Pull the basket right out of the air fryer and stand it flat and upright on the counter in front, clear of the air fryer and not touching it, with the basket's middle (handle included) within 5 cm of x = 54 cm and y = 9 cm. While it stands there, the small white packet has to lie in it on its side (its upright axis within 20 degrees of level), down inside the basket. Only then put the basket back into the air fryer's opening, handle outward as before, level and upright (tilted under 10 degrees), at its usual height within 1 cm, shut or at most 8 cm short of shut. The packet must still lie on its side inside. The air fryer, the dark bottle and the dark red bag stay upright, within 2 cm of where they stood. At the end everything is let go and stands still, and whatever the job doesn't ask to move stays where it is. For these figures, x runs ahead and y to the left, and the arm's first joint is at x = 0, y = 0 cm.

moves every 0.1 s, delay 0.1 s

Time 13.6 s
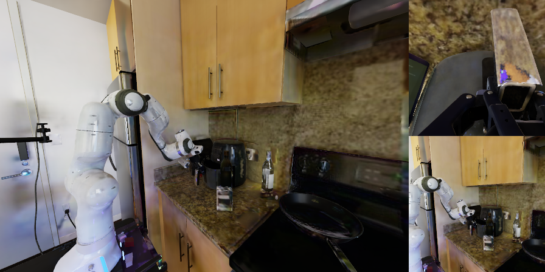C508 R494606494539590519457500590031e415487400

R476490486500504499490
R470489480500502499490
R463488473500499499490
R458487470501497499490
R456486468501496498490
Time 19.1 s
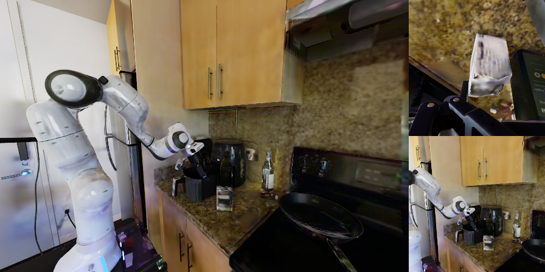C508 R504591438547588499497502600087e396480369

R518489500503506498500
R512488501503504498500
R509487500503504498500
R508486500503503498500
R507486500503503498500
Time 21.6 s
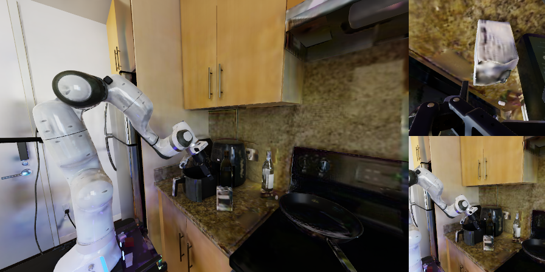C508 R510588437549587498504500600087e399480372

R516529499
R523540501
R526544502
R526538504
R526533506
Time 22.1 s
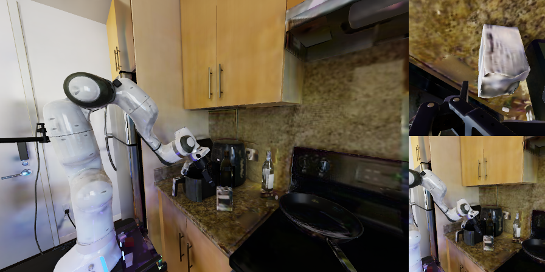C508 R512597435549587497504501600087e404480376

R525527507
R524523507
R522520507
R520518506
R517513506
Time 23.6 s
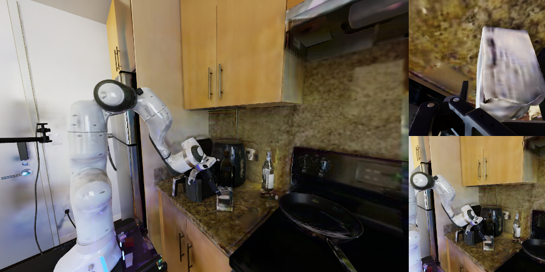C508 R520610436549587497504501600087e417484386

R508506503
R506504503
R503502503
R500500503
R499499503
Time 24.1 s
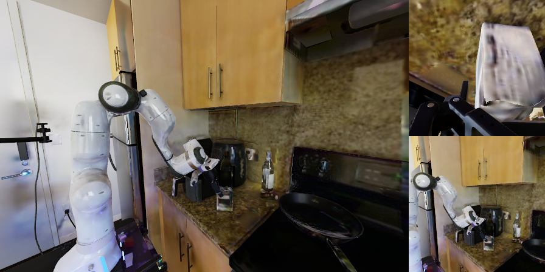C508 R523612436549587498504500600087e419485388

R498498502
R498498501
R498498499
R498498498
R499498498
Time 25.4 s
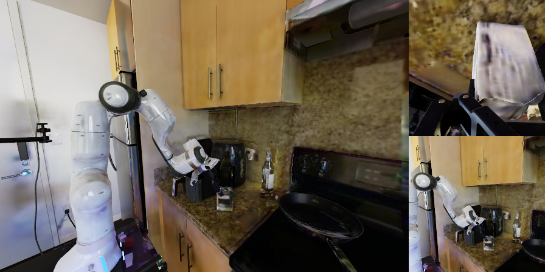C508 R523611437549587499504499600073e419485388

R498501497499500501460
R498501497499500501460
R498501497
R498501497
R498501498
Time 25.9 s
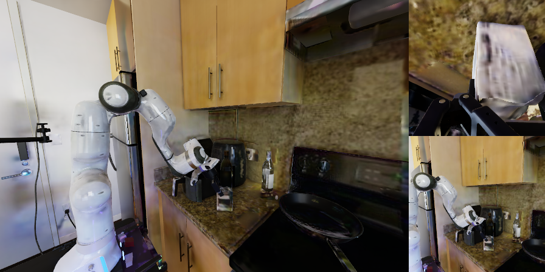C508 R523611437549587499504500600073e419485388

R498501498
R499497498
R499493498
R498481497
R498470496499498500490
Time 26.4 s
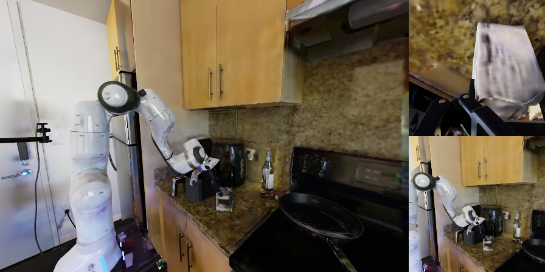C508 R522611436547588498504500600072e418485387

R495448499495491502490
R497445503496489501490
R493423507493482503490
R488409510489475505490
R483397511486470507490
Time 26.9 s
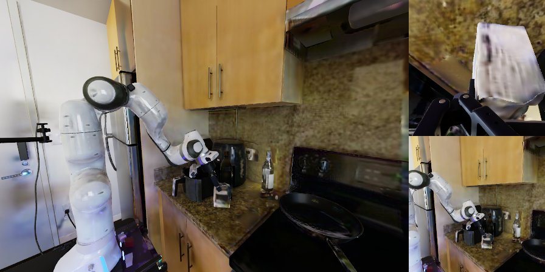C508 R518601433540591494493509599072e410482381

R481399522484465508490
R481406530483463509490
R485427538483464509490
R489445544483466509490
R494461550483467509490
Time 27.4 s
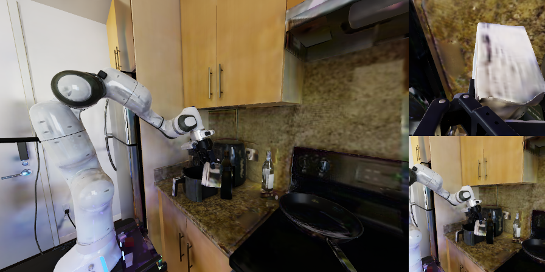C508 R505574437528595487450526583072e398480371

R496471555482467509490
R499477560481466509490
R501480563480466509490
R504482565480466509490
R505484565481467509490
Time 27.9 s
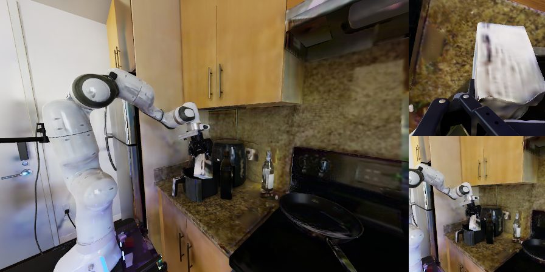C508 R495568451520595474416530545072e402480379

R508486566481466510490
R509488566480466510490
R512491566480466510490
R514494566480466509490
R517499563481468507490
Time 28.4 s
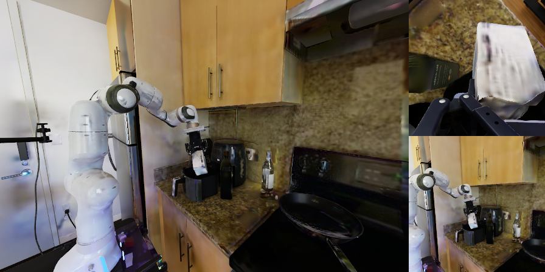C508 R489568468516590459401517497072e410485397

R519502560482469506490
R520515549486476503490
R520527540489482500490
R521540529493489497490
R520548521495493496490
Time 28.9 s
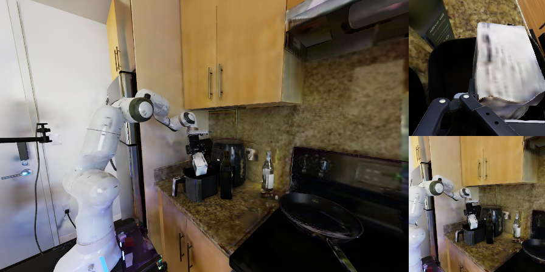C508 R488577481519584449407499463072e417495413

R521553519498495494490
R520556517499495494490
R519558514500495493490
R517558513500496493490
R517544512501498492490
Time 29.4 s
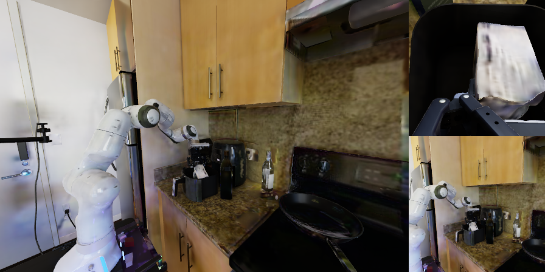C508 R489601483520582446410493457072e421501421

R516529512502499492490
R517516513503499491490
R517511513503500492490
R517511513503500492490
R517511513503500492490
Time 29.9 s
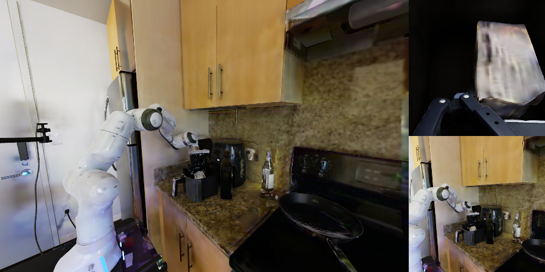C508 R489610483520581445411492456072e423505424

R517511513503500492490
R517511513503500492490
R516510512503500493490
R512508510502500494490
R510506507501500496490
R509504506501500496490
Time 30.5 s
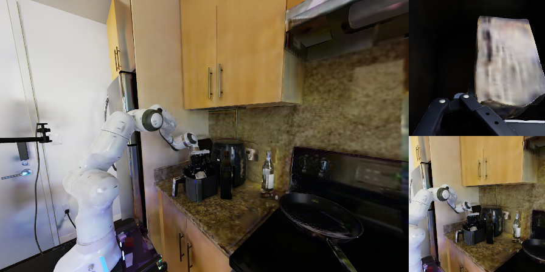C508 R491612485524581447410497456073e423506424

R507503505
R505501504
R503499502
R502497501
R501496501
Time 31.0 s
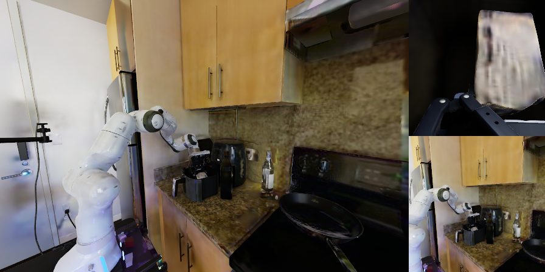C508 R493614486526581447410500456072e424507425

R499496500
R498495500
R498495500
R498495500
R498495500
R498495500
R498496500
R498496499
R498496499
R498497498
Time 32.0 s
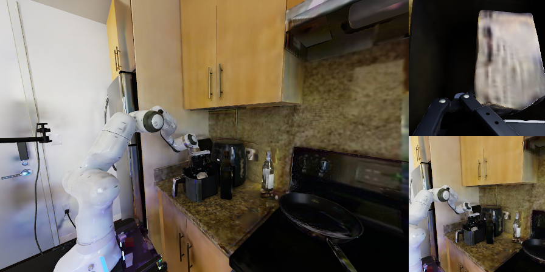C508 R493614487527581447410501456072e424507426

R498497498
R498497497
R498497497
R498497498
R498497498
R498491499500500501515
R499485499500500501515
R499459499500500501515
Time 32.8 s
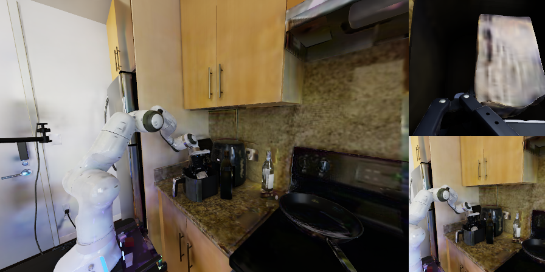C508 R493612486526580447410500456075e423506425

R499438501501499501510
R492437496506498504500
R485446490510498506500
R472470477517498511484
R462491464523497515484
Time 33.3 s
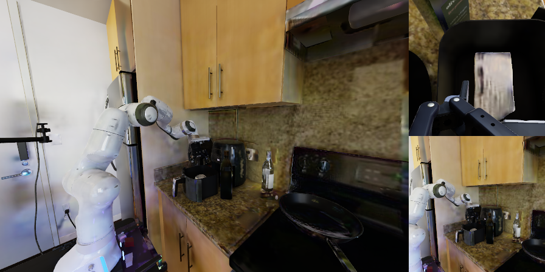C508 R492587485526583451411502455086e418497416

R455507453529496518475
R450514446532496518485
R450515446531496517480
R452514450530497514486
R462513462524498510491
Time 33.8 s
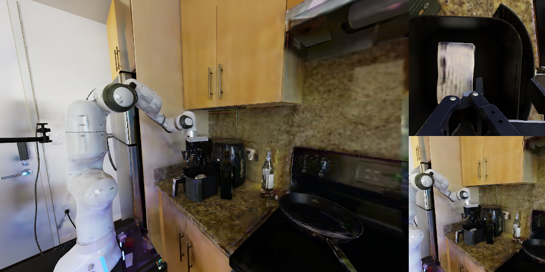C508 R478583471507598480413497451054e407483391

R472512473518499506500
R484512486512499503500
R493512495508500501500
R499512501505501500500
R503512503504501500500
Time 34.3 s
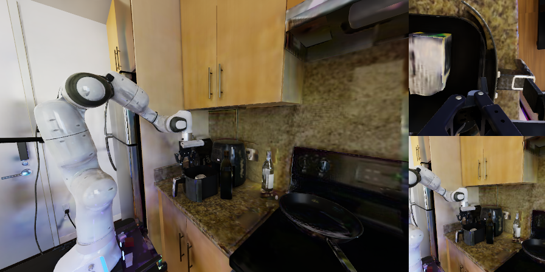C508 R469583462500600497414498448048e397480375

R504512505504501500500
R504511505504501500500
R504510503
R504507502
R503504502
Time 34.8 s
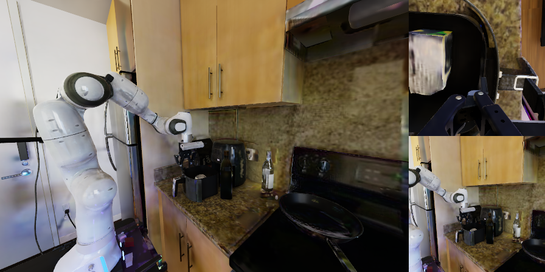C508 R469585462500600500414500449048e397480375

R502502502
R501501502
R501500502
R500499502
R500499502
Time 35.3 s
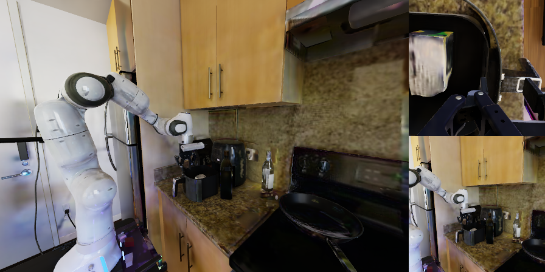C508 R470586462500600501414501449048e397480375

R500498502
R500498502
R501498502
R501499501
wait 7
R500503499
R500506499
R502516497499501500500
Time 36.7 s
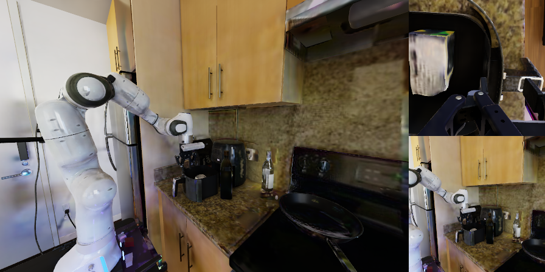C508 R470586463500600500414501449048e397480376

R504526497
R505537497
R505546497
R502551497
R500551498
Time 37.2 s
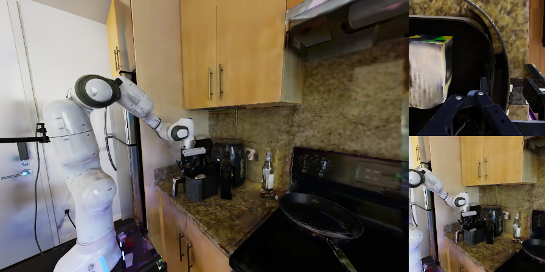C508 R472596462500600499413499450048e401480380

R498542501
R497532503
R496518503
R496508502
R496502501
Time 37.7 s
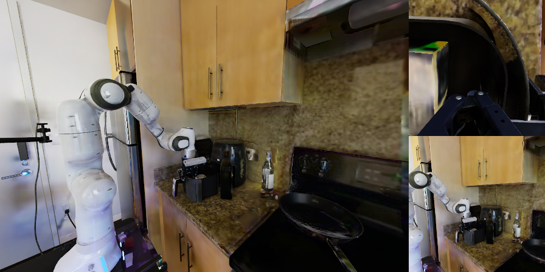C508 R472609463499600498413498450048e406482386

R497500500
R497500500
R496500499
R496500498
R496499498
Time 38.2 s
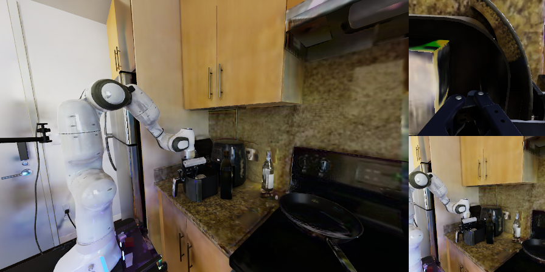C508 R472610463500600499413500450048e406482387

R497498498
R499497498
R500498499
hold
hold
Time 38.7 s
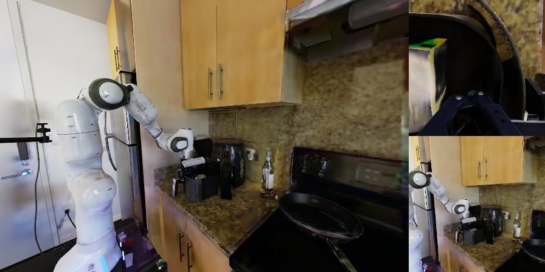C508 R471609463501600500414500450048e405481385

hold
hold
hold
hold
R501501500500500501460
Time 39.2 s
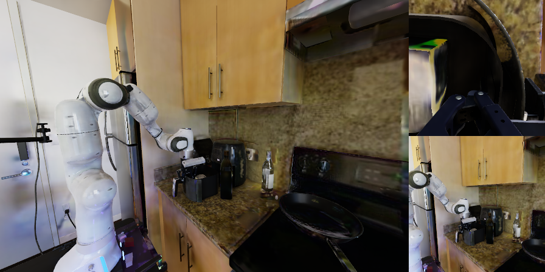C508 R471609463501600500413501450048e405481385

R501501500500500501460
R501501500500501501460
R501501500500501500464
R500501500499500500471
R500501500499500500471
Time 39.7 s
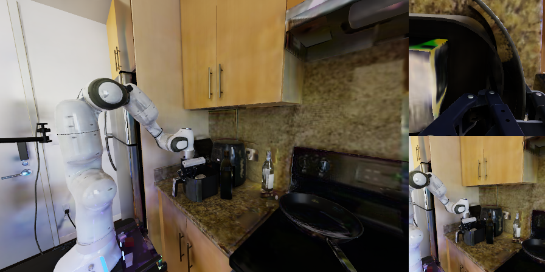C508 R471609463500600500413500450029e405481385

R500501500499500500471
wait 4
R499496502501499501490
R498492504502497502490
R499486506502497504490
R501481509501496505490
R503475512499497507490
R506470516499497508490
R508467518499498508490
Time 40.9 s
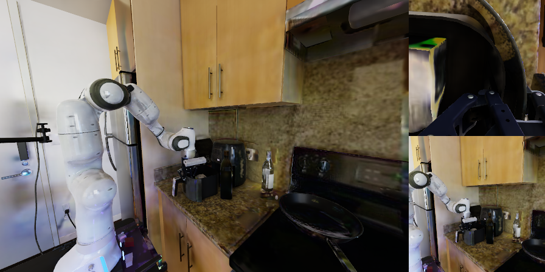C508 R471608463496600499414496449029e406482386

R510466520499498508490
R508471517500498506490
R507475515501498504490
R506479513502498502490
R504481511503498501490
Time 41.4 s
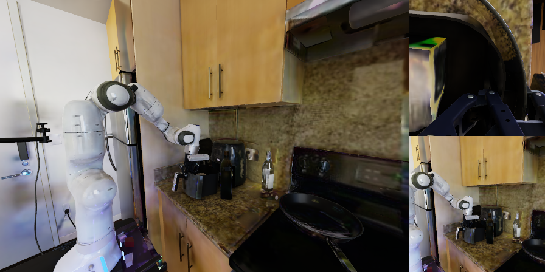C508 R472603466488599494415487449029e409483390

R504482509503498501490
R503483509503498500490
R503483508503499500490
R504485507503499499490
R504487505503500499490
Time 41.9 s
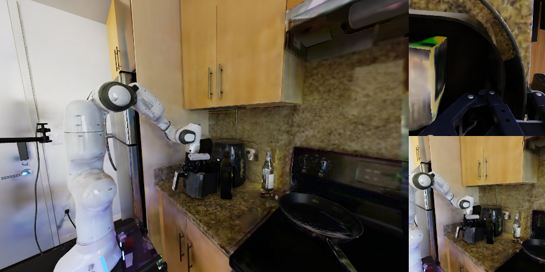C508 R472602467487599495416486448029e409483390

R503489503
R502492501
R501494499
R502494500
R502494500
R501495500
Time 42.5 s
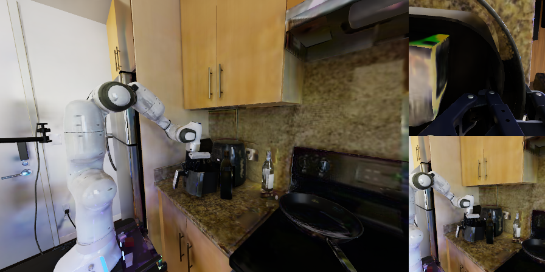C508 R473600468486599496416486447029e409483390

R500496500
hold
hold
R498503499
R498504499
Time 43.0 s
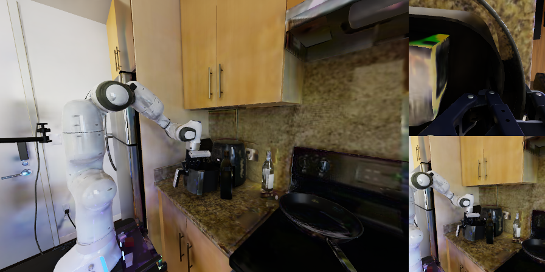C508 R474598468487599497416488447029e408483389

R499503499
R500502500
hold
R501500502
R501499502
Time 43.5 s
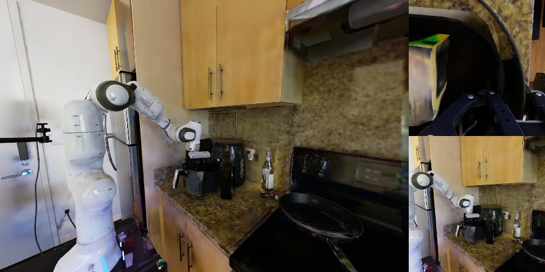C508 R473599468487599497416487447029e408483389

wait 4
R506499504
R511498509501502500490
R514495511
R516492513
R517490513
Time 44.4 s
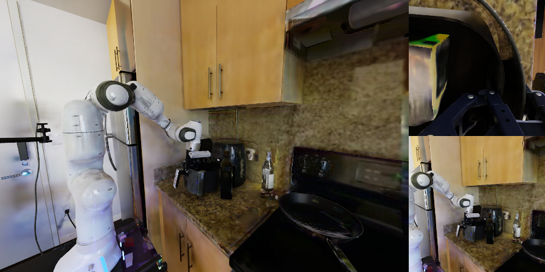C508 R474598469488599498415489448029e408483389

R516490513
R516495513499501500490
R516500513499501500490
R518507516501502497490
R520512519502503495490
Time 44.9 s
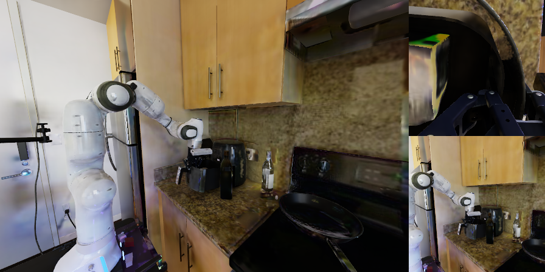C508 R478595471489599500414491450029e409483390

R521517521503504494490
R521521522503504492490
R522520523502504493490
R523519522502504493490
R526515522500504495490
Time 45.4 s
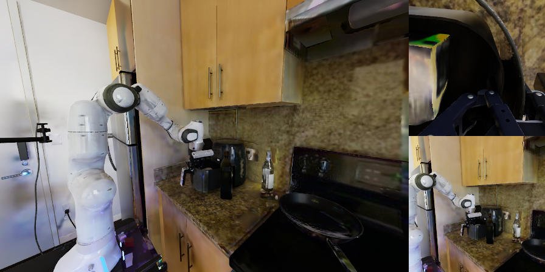C508 R483599477496600505411499455029e412484393

R529511523499504496490
R533508526499503497490
R538506528498503497490
R540506527498503498490
R540507525498503498490
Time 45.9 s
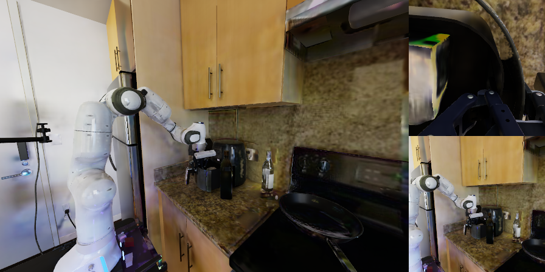C508 R489601483499600507408502460029e416487398

R538506521497502499490
R535506517497500499490
R532505514497499499490
R531506512497497499490
R537505509499494496490
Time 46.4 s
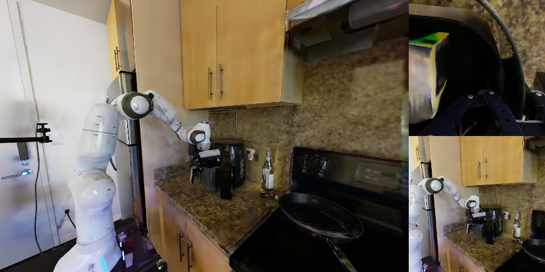C508 R496601489499600507407501462029e421490403

R542505507500490494490
R548506505501487491490
R551505505503485489490
R552504507504485487490
R552503509505486485490
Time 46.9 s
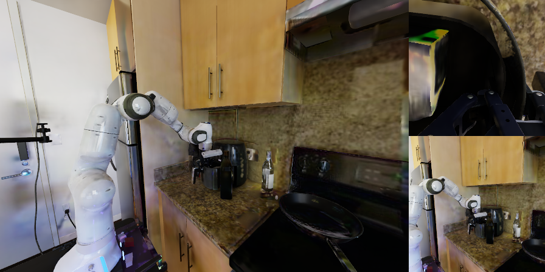C508 R500601488499600507410502457030e422491404

R547503510504488486490
R550505510505488485490
R553506510505488484490
R554506510506488483490
R554509510505490484490
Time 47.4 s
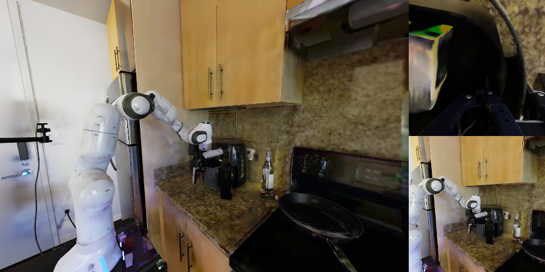C508 R501601488502600510413506451032e422491403

R554511510504491485490
R555513510504492486490
R555514510503492486490
R555514510503492486490
R555514510503493486490
